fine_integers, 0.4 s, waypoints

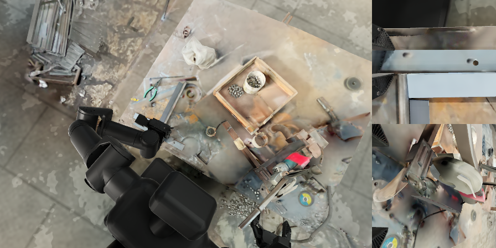R 272 -335 231, 80 20 -56, 24 -97 1, 108. L 217 259 13, 0 1 -100, 97 23 1, 36. Camera 133 33 1273, 17 14 -98, 66 -75 0
27181,-33466,23093,-26636,-3341,-14095,10800,21696,25909,1271,-19499,-24610,-130,3588

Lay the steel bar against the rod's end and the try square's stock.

27181,-33466,23093,-26636,-3341,-14095,10800,22010,25982,1108,-19476,-24611,-125,0
